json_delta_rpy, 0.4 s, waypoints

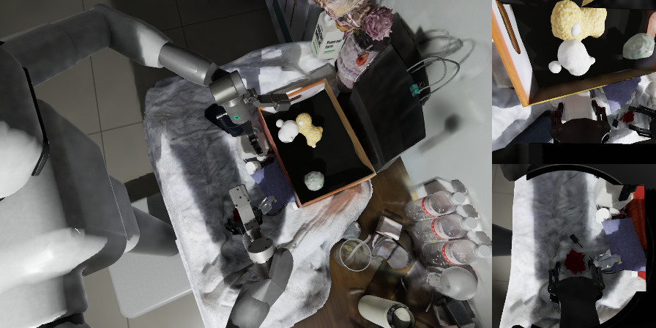R 306 -97 37, 0 52 -85, 100 0 0, 72. L 433 97 53, 21 -28 -94, -10 -96 26, 72. Camera 267 -220 969, 11 27 -96, 92 -39 0

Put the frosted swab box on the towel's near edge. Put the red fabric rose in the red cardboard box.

{"right": {"position": {"x": 0.4, "y": 4.3, "z": -8.1}, "rotation": {"roll": 0.1, "pitch": 0.1, "yaw": -0.1}, "grip": 0.23}, "left": {"position": {"x": 0.0, "y": -4.2, "z": -12.5}, "rotation": {"roll": 0.1, "pitch": 0.2, "yaw": 0.3}, "grip": 0.32}}
